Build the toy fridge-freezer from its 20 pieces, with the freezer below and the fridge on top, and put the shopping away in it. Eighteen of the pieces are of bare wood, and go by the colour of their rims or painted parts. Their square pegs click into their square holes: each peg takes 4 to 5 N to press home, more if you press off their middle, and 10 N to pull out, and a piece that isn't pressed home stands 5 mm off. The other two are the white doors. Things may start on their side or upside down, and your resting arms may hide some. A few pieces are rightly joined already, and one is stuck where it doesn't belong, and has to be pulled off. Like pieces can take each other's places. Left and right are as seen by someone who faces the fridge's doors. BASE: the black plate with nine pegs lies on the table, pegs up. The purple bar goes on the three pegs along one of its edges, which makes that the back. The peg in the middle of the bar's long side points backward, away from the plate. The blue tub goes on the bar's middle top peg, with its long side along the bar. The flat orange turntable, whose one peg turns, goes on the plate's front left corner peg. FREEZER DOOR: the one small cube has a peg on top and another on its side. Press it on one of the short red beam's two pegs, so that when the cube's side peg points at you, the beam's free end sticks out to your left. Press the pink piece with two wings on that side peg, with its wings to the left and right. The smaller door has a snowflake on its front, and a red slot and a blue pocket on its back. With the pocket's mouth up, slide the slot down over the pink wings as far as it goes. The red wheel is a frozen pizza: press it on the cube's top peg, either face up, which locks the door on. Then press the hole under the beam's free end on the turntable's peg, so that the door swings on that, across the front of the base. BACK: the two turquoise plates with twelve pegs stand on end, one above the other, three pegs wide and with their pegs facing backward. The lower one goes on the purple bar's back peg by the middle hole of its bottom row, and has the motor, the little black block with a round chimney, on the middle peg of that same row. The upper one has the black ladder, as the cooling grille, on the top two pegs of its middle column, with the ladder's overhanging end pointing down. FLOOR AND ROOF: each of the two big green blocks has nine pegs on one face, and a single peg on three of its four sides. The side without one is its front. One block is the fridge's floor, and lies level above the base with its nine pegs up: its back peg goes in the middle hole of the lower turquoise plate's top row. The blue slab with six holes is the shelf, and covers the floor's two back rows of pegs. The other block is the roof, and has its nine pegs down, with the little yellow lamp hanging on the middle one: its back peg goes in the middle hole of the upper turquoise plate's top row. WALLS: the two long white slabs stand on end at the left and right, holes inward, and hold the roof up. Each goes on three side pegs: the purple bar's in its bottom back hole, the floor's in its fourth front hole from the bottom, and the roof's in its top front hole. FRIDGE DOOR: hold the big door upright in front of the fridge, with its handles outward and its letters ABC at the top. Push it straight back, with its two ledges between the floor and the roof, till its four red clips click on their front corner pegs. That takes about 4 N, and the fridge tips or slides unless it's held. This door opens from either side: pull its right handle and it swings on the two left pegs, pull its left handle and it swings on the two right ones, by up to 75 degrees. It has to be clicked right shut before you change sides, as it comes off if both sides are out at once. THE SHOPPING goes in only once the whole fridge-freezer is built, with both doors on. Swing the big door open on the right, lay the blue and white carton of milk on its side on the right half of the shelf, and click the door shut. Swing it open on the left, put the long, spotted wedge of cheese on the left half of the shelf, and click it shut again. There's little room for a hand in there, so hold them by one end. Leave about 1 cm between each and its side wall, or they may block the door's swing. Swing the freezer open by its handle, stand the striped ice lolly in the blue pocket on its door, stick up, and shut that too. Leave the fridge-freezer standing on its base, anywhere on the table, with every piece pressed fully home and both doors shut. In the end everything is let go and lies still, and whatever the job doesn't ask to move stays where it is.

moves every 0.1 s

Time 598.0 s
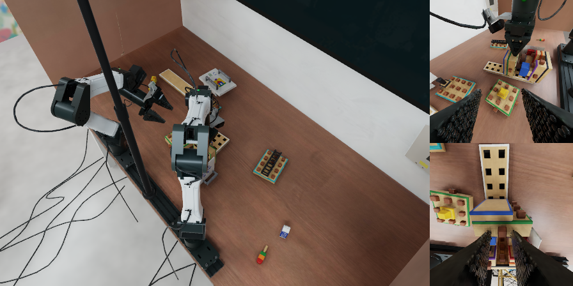C554 R489738421501600501576500435032 L452726450585545472466504406067

R500497502 L483480521498475503500
R500497502 L483480522498475503500
R500487502 L482480522497475503500
R499478502 L482480522497474503500
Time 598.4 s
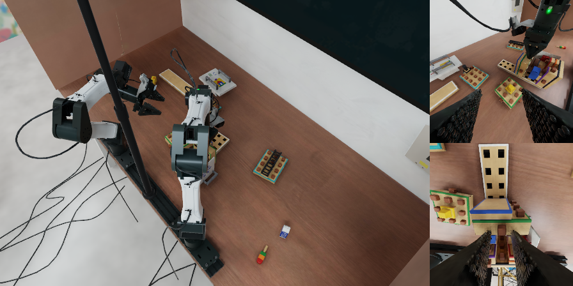C554 R489737421501600500576499435032 L446720456589546495493503400067

R498474504 L482481521498474503500
R497475506 L481481521497474503500
R485483514504502497516 L482483520496475502500
R474491522506504495516 L483484519497476502500
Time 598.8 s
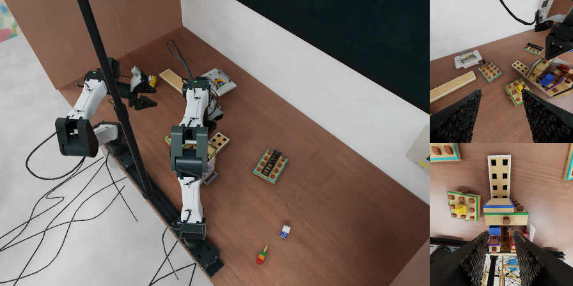C554 R486729424501600504576502434043 L441714461586547518519503402067

R473498521504505494508 L486489515497481502500
R476509521503507493520 L486488516498481502500
R478515524504509492520 L485487517498481502500
R478517525505509492510 L485486517499481502500
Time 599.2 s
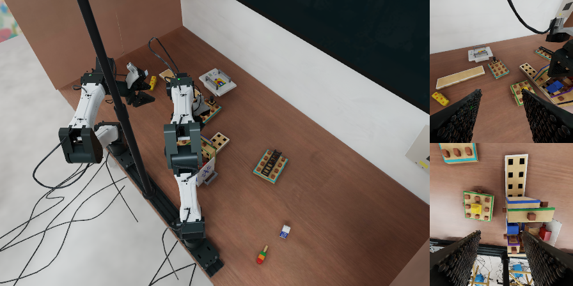C554 R475730430505600508573502432066 L437711465581548532536500407067

R477519525505509492519 L484486517500480502500
R478521525505509491519 L484487518500480502500
R479522524505508491509 L484487517499480501500
R481526523505508492505 L483487517499479501500
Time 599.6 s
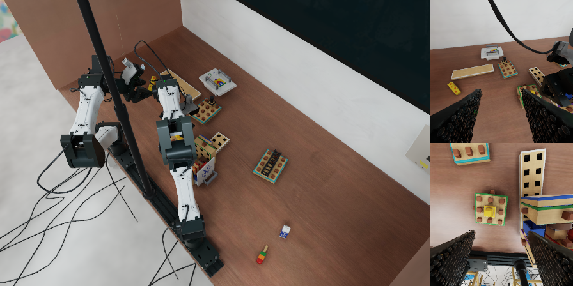C554 R465737437511599512569501428086 L433708469574549545552500414067

R483529523506508492505 L482487517499479501500
R486529521505508492500 L483487516500479502500
R496532514502506492500 L480486519500477502500
R505534509501505493500 L477484521500473502500
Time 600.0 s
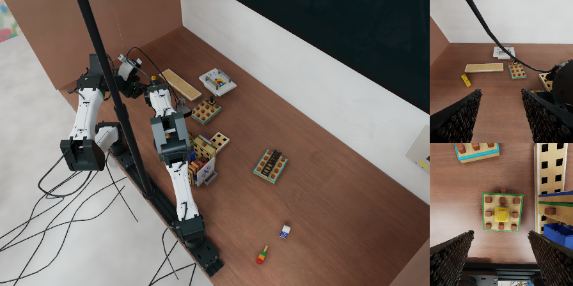C554 R459746443516597516565502424089 L429706474564550558567500426067

R509524505500504494500 L476484523499471501500
R510518497498503495500 L474485523499470501500
R509515495497502495500 L478489518499476501500
R508514494497501495500 L479490518500477501500
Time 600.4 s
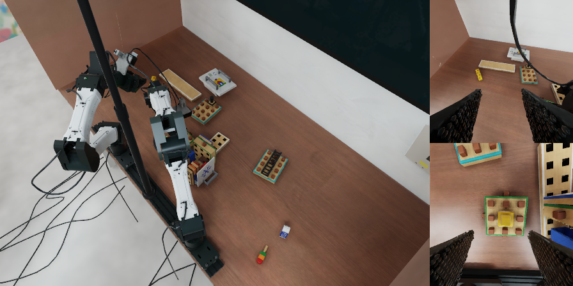C554 R459747445517597517564503423089 L424703479549552570582499443067

R508514494497501495500 L480490518500478501500
R508514494497500496500 L481489518500479501500
R508514494497500496500 L483491514501483501500
R507513495498500496500 L485492512501485501500
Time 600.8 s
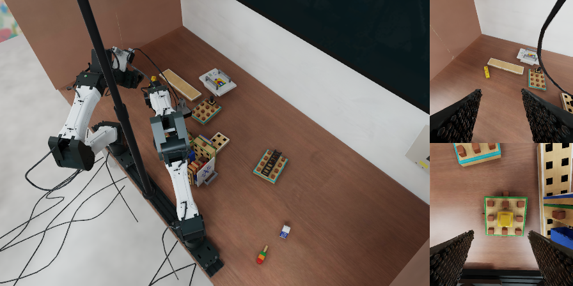C554 R459748444517597517564502423089 L421703482537554575590499456067

R507511497498500496500 L487493511501486501500
R507510497498500496500 L488493511501487501500
R506509498499500496500 L487493512502487501500
R506508499499500496500 L487493511502487502500
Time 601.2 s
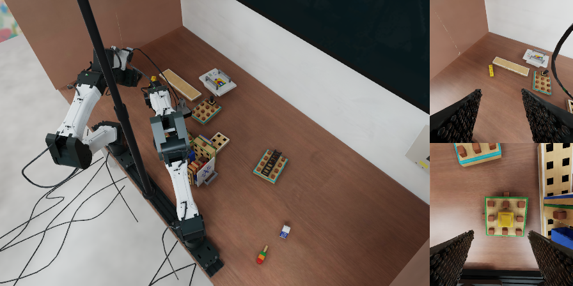C554 R459748445517597517564503423089 L418703484530555578594498465067

R506507499499500496500 L488493510502488502500
R506507499499500496500 L490493508502490501500
R506507499499500496500 L492491507503492501500
R506507499499500496500 L495491505503495501500
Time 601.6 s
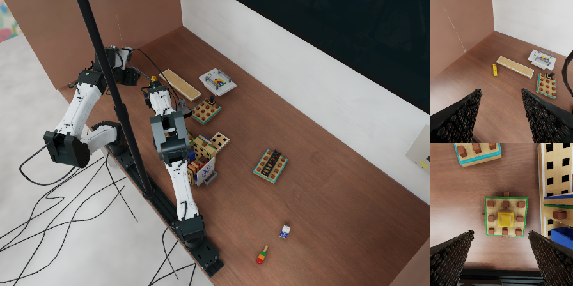C554 R459748445517597517564503423089 L417704485525556579596499471067

R506507499499500496500 L496491504503496501500
R505507499499500497500 L497491504503497501500
R504507499 L497491504503497500500
R503506498 L497491504503497500500
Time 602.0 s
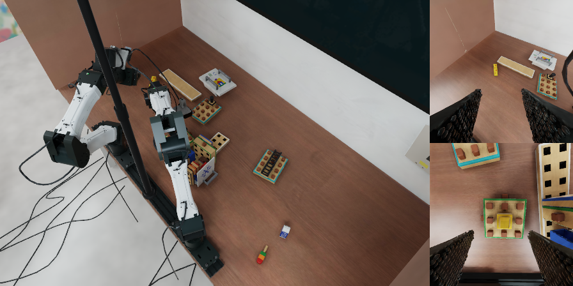C554 R460748445519597517564501423089 L416704485524556579596499472067

R502505498 L497491504503497500500
R502505498 L497491504503497501500
R502505498 L497491504503498501500
R502505498 L497491504503498501500
R502505498 L498491504503498501500
R502505498 L497491504503497501500
R502505498 L497491504503497501500
R501505497 L498491504503498501500
R501503498 L498491504503498500500
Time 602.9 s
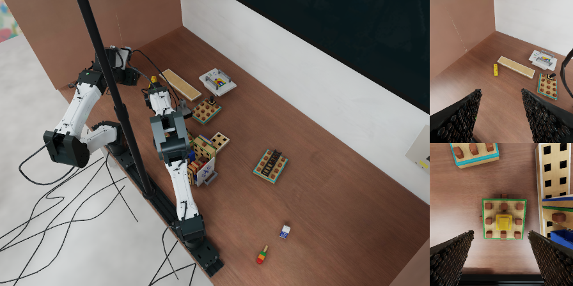C554 R460749444520597517564500423089 L416704486523556579596499472067

L498491504503498500500
L498491504503498501500
L497491504503497501500
L497491504503497501500
L498491504503498500500
L498491504503498500500
L498491504503498500500
L497491504502498501500
L497491504502498501500
L498491503503498501500
L498491503503498500500
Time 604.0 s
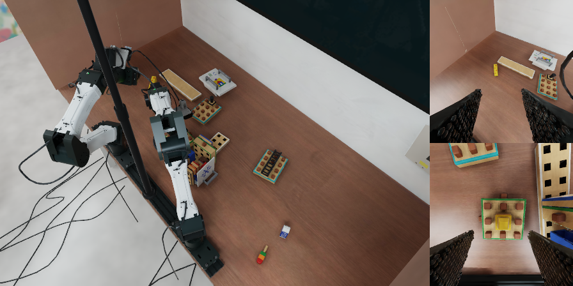C554 R460749444520597517564500423089 L416704486523557579596499473067

L497491503503497500500
L497491503503497501500
L497491503503497501500
L497491503503498501500
L497491503503498500500
L497491503503498500500
L497491503503498501500
L497491503503498500500
L497491503503498500500
L497491503503498500500
L497491503503498501500
L497491503503498500500
L497492502503498500500
L497492502503498501500
L498492502503498501500
R501500500 L497492502503498501500
R501500499501500500500 L497492503503498500500
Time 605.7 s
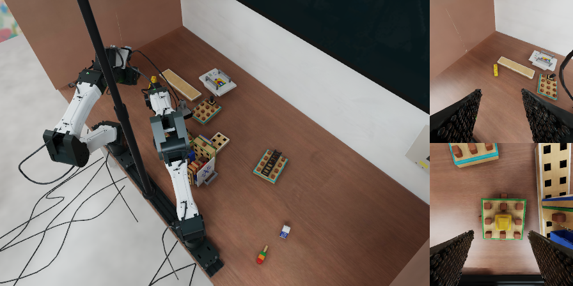C554 R460750444520597517564500423089 L417704486523556579596499473067

R502503498 L497492502503498500500
R502504497500501500500 L498493502502498500500
R502501498 L498493502502498501500
R501498500 L497493502502498501500
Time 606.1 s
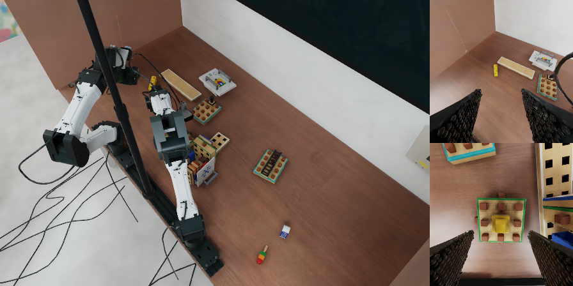C554 R461752443520597516564499423089 L417704486523556579596499473067

R501497500 L497493502502498501500
R500495501 L498493502502498500500
R500495501 L498493502
R500495501 L497493502502498501500
R500495501 L498493502
R500495501 L498493502
R500495501 L497494502
R500495501 L497494502
R499495501 L497494502
R499495501 L497494502
R500495501 L498494502
R499495501 L498494502
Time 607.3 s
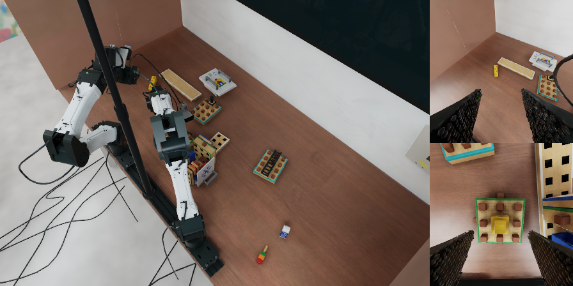C554 R461752443520597516563499423089 L416703486523556580596499473067

R499495501 L498496502
R499495501 L498496502
R499495501 L499496501
R499495501 L499496501
R499496501 L499497501
R500495501 L499497501
R499495501 L499497501
R499495501 L499497501
R499496501 L499497501
R499496501 L499497501
R500495501 L499497501
R499496501 L499497501
R499495501 L499498501
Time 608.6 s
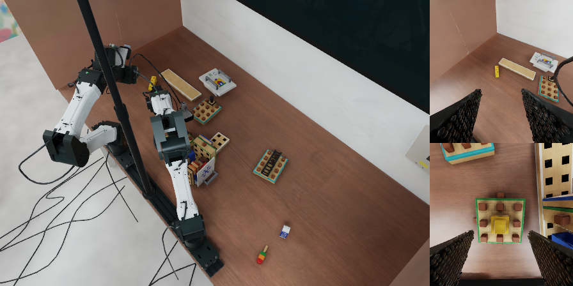C554 R461752443520597516563499423089 L416702486522555581597500474067

R499496501
R499496501
R499496501
R499496501
R499496501
R500496501
R500496501
R500496501
R499496501
R499496501
R500497501
R500497501
R500497501
R500497501
R499497501
R500497501
R500501501
R500505501
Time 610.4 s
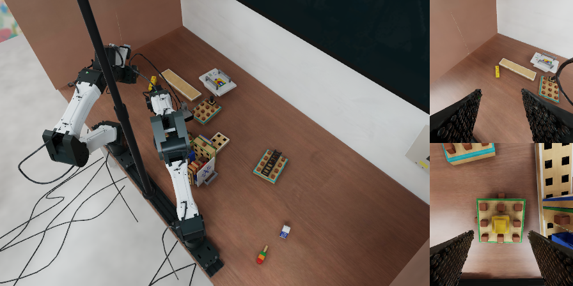C554 R461752443520597516563500423089 L416702486521555581597500474067

R502511501499500500500
R503515499
R504516499
R504518497497500499500
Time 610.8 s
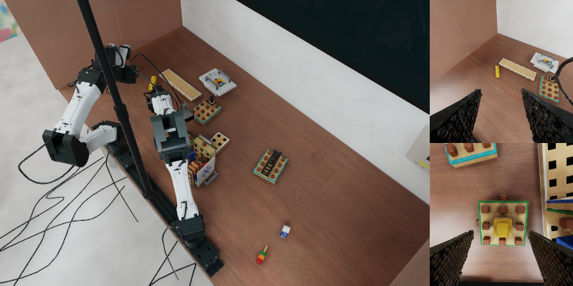C554 R462753445520596518563502422089 L416702486521555581597500474067

R504520497496500499500
R503519497496499499500
R503521497496499499500
R503523496496499499500
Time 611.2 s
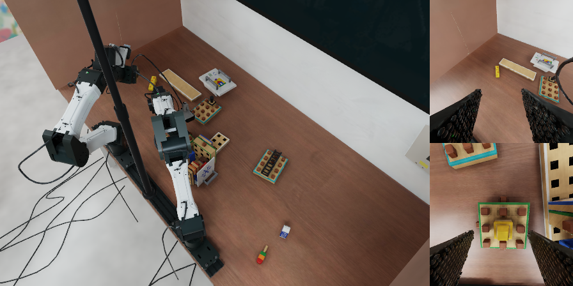C554 R462754445519596520562503422089 L416702486521555581597500474067

R503520496496499499500
R503516496496499499500
R503514497496499499500
R502514497496499499500
R502514497496499499500
R501514497496499499500
R501514497496499499500
R501514497496499499500
R501514497496499499500
R501514497496499499500
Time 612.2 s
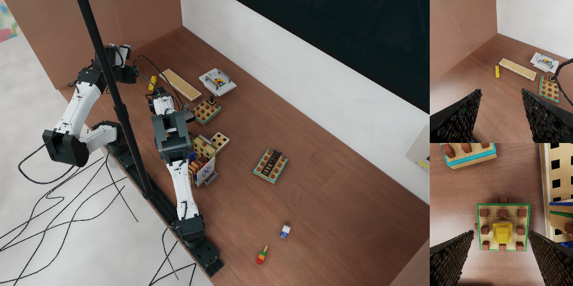C554 R463755445520596519562503422089 L416702486521555581597500474067

R501513497496499499500
R501510498497499499500
R501505499
hold
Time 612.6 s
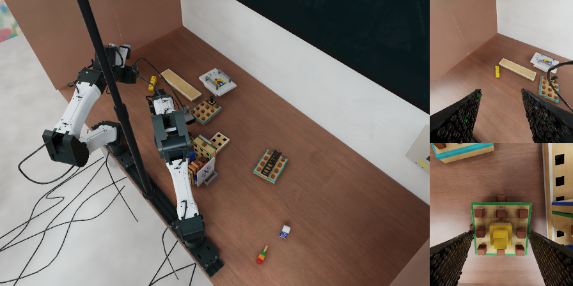C554 R463758445520596517563501422089 L416702486521555581597500474067

hold
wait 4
R500501500500500500460
R500501500500500500460
R500500499500500500460
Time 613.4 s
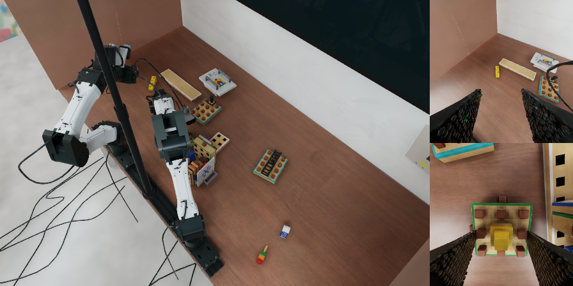C554 R463758445520596517563500422077 L416702486521555581597500474067

R500500499500500500460
R500500499500500500460
hold
R499487502501500500490 L515495498498507499500
R499474505503500501490 L529491495495513498500
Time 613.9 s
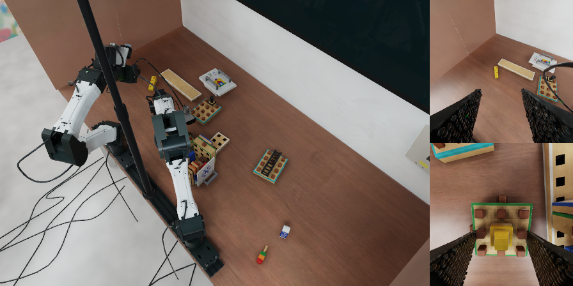C554 R463758444520597516563500422077 L418700486524555580596500471067

R498471508504500501490 L529491495494513499500
R501462515508498503490 L532495493493514498505
R505454521511496504490 L537497491492516498505
R505456519510496504490 L530499492493513498500
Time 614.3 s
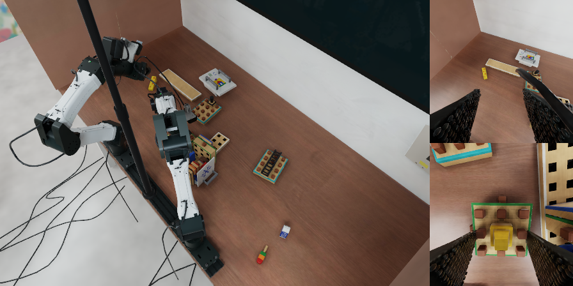C554 R465756445521597515564499423077 L429698485537560571590498456071

R512454525515492505490 L531500492492514498500
R519454529518488507490 L534500490492516498500
R517458524517488506490 L530500491493514498500
R522464517515486503490 L531502489492515498505
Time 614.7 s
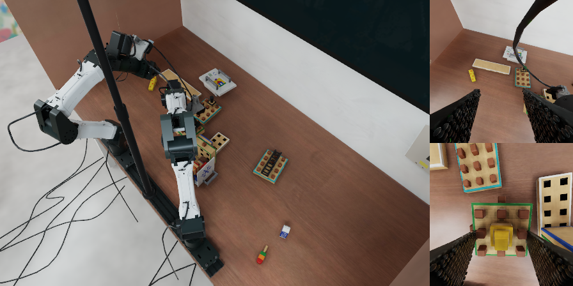C554 R473749453516594529569511428077 L439697484547564561582493443072

R521468518516484502490 L534502488492517498505
R515470515514485502490 L531500489493515497500
R521466513515485500490 L533502489492517498500
R523462515518483498490 L537503488492519498500
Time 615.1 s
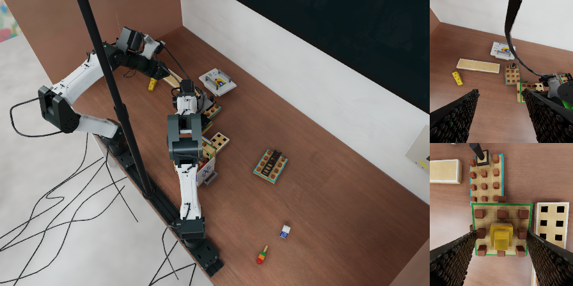C554 R482747459512590542577519439077 L449699483556569547573487433075

R517463512516485498490 L531500488494517498500
R520463510517485496490 L533502487493518498500
R522463510519484494490 L537502487493520498500
R516466507515487495490 L530502488494517498500
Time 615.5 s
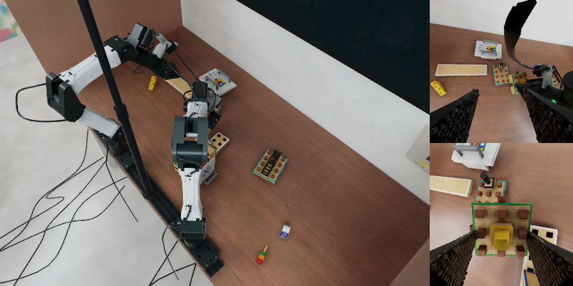C554 R493744462511582556584522451077 L460700481563571531561480423075

R519465504515487493490 L532504487494518498500
R520462506518485491490 L536502487494520497500
R515464504516487493490 L531502489495518497500
R518463501516488491490 L532504488494519497500
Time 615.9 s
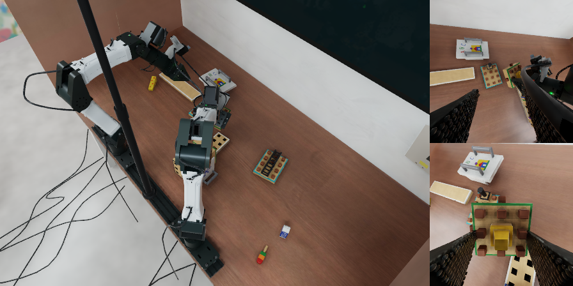C554 R501742463512575565589520460077 L469702480566573518550475417075

R519463501518487488490 L536503487494521496500
R513465501515488490490 L531502488495518497500
R515465498514489488490 L531506487494519497500
R516464498516488486490 L535505486493520496500
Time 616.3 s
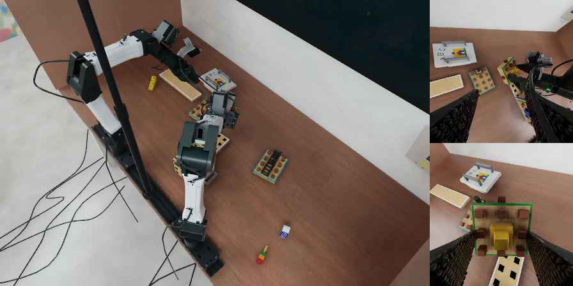C554 R509739463515566574594514468077 L479703478569572503536469412075

R512465498515489489490 L529504487494518496500
R514465494514490487490 L530508485493519497500
R514465494516489485490 L533507485492520497500
R509466495514490487490 L529506486493518497500
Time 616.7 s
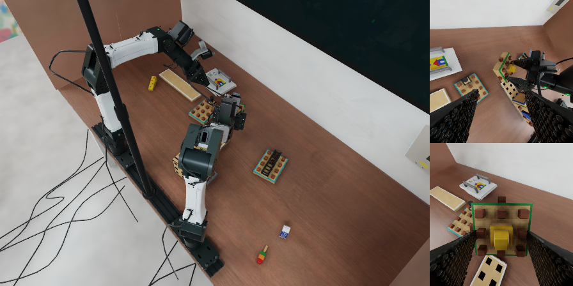C554 R519736461519553583597503476077 L492707476569571484518462409075

R510468492513491485490 L529510486492519497500
R510468491514490483490 L531509485492520496500
R507468492512491485490 L528507487494518495500
R508480491510492485490 L528511485493519496500
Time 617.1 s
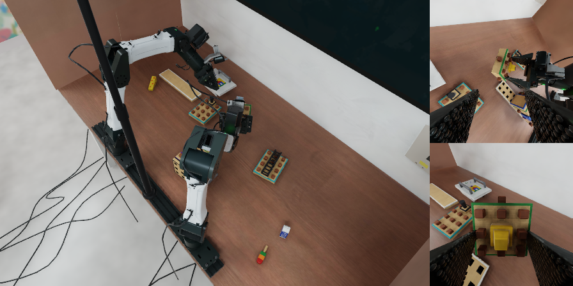C554 R525735457523543587597490479077 L502711474565569469504455411075

R506488491511492484490 L531511486492520496500
R504492493509492487490 L528509488493518495500
R498498496504493493490 L525512487493517495500
R493498500502494497490 L521510488493515495500
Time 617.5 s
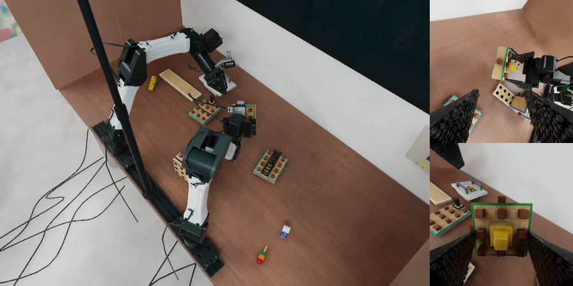C554 R529736454525535590596480481077 L511716473560566455490450414075

R491491503503494499490 L521508488494514494500
R492487504504495499490 L518509489494512495500
R493487504504495499490 L511506491495510496500
R493487504504496500490 L508504491496507497500
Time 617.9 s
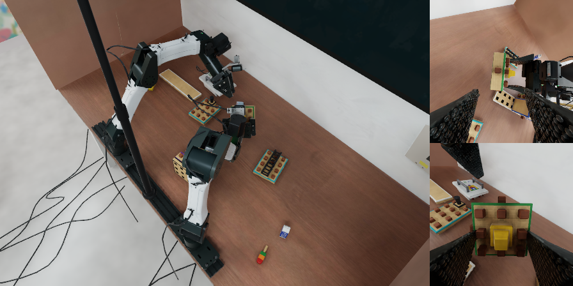C554 R528736454524535590596479482077 L517719471556563447481447417075

R493487504504496500490 L507503490496505497500
R493487504504496500490 L506504489496504497500
R493487504504496500490 L506505490496504498500
R493487504504496500490 L505507491496503499500
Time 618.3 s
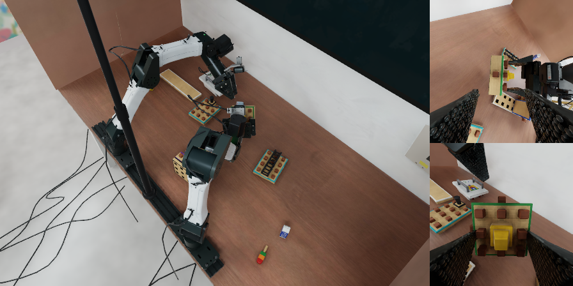C554 R528736454524535590596479482077 L519720470556562445478448418075

R493487504504496500490 L505509491496503499500
R494487504504496500490 L505508491496503499500
R495488503504497500490 L502506492495502500500
R497489503503498499490 L501506494495502500500
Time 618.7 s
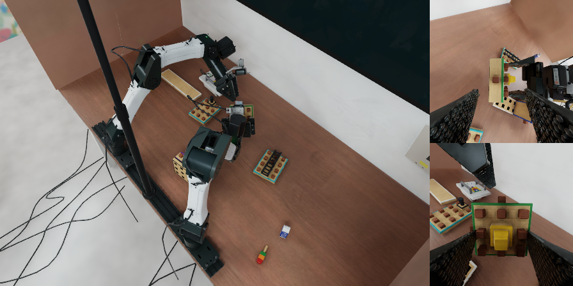C554 R527735454522534592597479485077 L520721468555562445477448418075

R498490502 L500504495495502500500
R498491502 L500503496495501500500
R498491502 L500502496496501499500
R498491502 L499501495496501499500
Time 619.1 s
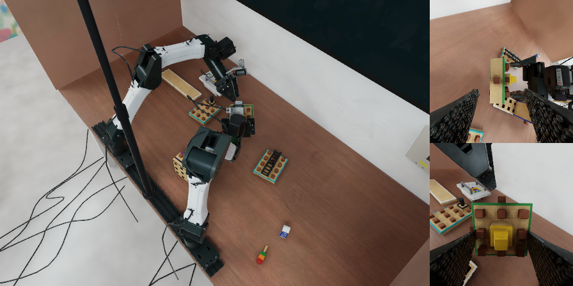C554 R527735454521534592597479485077 L521722469555562445477448418075

R498491502 L499502495496501500500
R498491501 L498502494495501500500
R499491501 L498502495495501500500
R499491501 L498502494495501500500
R499491501 L498502494495501500500
R499491501 L498502494495501500500
R499491501 L498502494495501500500
R499491501 L497502494495501500500
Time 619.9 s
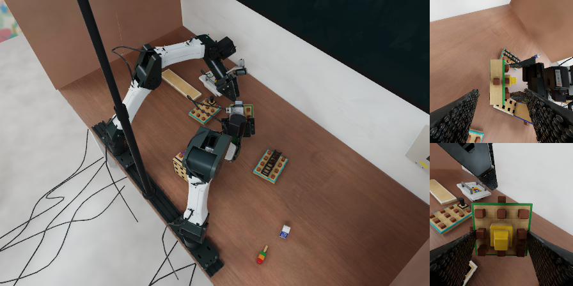C554 R527735454521534592597480485077 L521721468556561444476447418075

R499491501 L497503495496501501500
R499491501 L498503497497501501500
R499493501 L498502498
R500496501 L498502498
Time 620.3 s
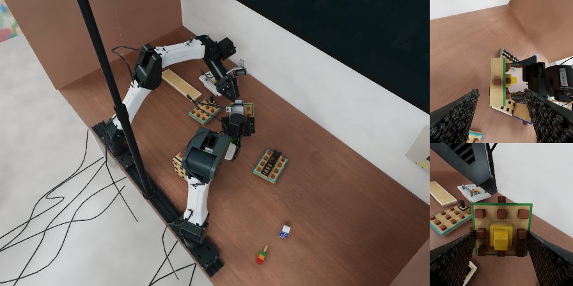C554 R527733455521532592597479485077 L521721468556560443475446419075

L498502498
L498503498
L498503498
L499503499
